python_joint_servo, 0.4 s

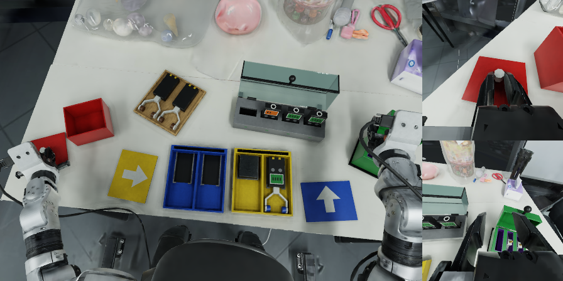R joints -29 -51 -13 -11 50 59 -15, 384 -314 160, 89 -20 -40, -13 -97 19, 45. L joints 5 42 30 14 -44 25 6, 244 470 18, 69 53 -49, 60 -80 -1, 16. Camera 94 17 692, 34 5 -94, 15 -99 0
right.servo_j([-0.506, -0.890, -0.218, -0.192, 0.880, 1.038, -0.258])
right.gripper.move(0.045)
left.servo_j([0.081, 0.728, 0.531, 0.236, -0.775, 0.438, 0.106])
left.gripper.move(0.016)

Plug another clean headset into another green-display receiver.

right.servo_j([-0.407, -0.835, -0.365, -0.158, 0.959, 1.095, -0.311])
right.gripper.move(0.044)
left.gripper.move(0.001)
